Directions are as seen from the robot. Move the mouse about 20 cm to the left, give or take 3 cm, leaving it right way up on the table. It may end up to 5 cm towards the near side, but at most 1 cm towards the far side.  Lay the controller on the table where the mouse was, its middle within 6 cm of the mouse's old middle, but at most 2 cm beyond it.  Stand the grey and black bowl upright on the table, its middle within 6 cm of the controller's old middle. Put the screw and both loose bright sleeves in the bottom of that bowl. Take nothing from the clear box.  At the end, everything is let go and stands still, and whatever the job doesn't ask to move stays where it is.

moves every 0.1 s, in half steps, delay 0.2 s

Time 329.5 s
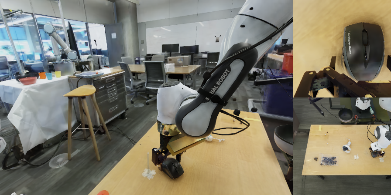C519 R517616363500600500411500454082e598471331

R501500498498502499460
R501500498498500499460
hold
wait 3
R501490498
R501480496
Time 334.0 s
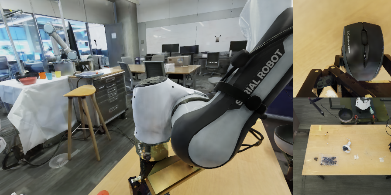C519 R501603322499600500412499452071e595467312

R481550485500506497490
R483540489501506498490
R483534489500506500490
R483530492500506500490
R484530495502506501490
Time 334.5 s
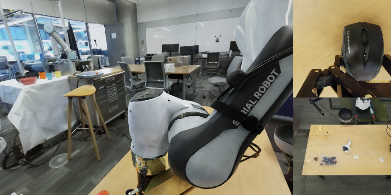C519 R499609318501600500412501452071e592472311

R485528496502506501490
R485526496502506501490
R485524496500506503490
R485522496500506503490
R484520498500506503490
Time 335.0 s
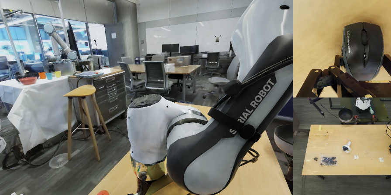C519 R499612317502600500412501452071e591474310

R484520498500506503490
R484518498500506503490
R484516498500506503490
R484516498500506503490
R487514497500506503490
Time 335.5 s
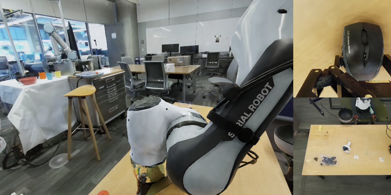C519 R499613317502600500412501452071e590475310

R487514497500506503490
R487512497
R490510497
R494506498
hold
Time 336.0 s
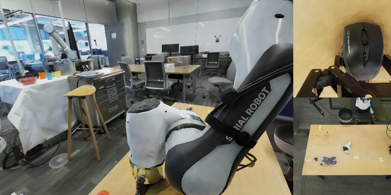C519 R498615317501600500411501454071e590476310

hold
hold
hold
hold
R502498501502498501514
R502498501502498501513
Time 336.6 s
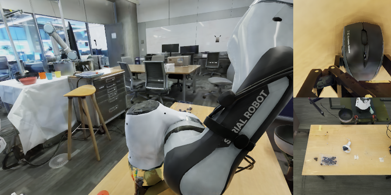C519 R497615317500600499411500455071e589477310

R504500501500500500513
R504500501500500500508
R504500501
R504500501
R504500501
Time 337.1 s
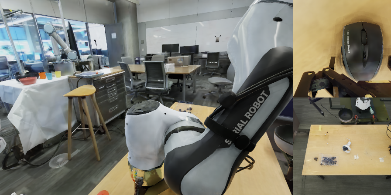C519 R497615317500600500411500454083e589477310

R504500501
R504500501
R504498501
R503498500
R503454500500496500500
R503410500500494500500
R513372513501490498500
R533348526500488497500
R557370544501488496500
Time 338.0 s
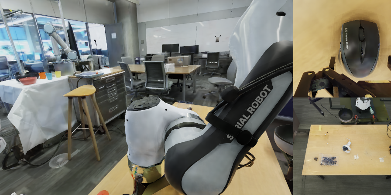C519 R496611317498600500412499453083e591474311

R575402557501488496500
R585434563502490494500
R570462543501490496500
R566478545501492496482
R564484551501492498482
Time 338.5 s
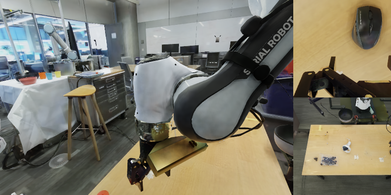C519 R501592326497600502413499450083e600460313

R567486564503492500484
R553486553503494502494
R555484557503494502500
R558482559503494502500
R563480569503494502500
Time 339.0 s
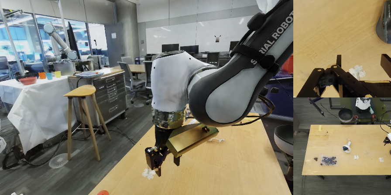C519 R512590337499600503414500449065e606454316

R550482556503494502500
R552480557503494502500
R555482560503494502500
R561482569503494502500
R549482555503494502500
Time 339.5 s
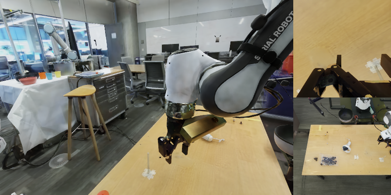C519 R522589348497600505414500448065e611450319

R551482559503494502500
R552480560503494502500
R558480569505494504500
R547482556503494502500
R551482559503494502500
